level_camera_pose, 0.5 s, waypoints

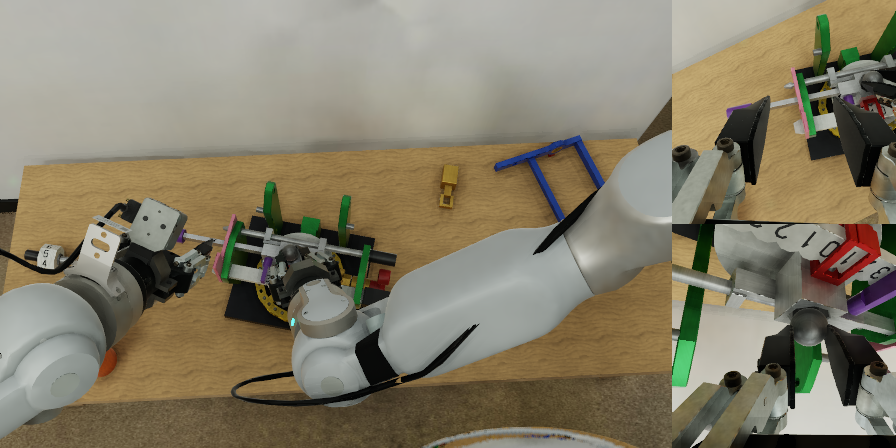R -65 860 342, -22 70 67, -95 1 -32, 23. L -174 731 310, 22 74 63, 91 8 -40, 43. Camera 1214, 0 91 41, 100 0 0
R484715336478570567405501468023 L456683328522574563591508460043

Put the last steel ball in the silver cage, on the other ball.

R484715335477570567405501468000 L456683328521574563592508460044
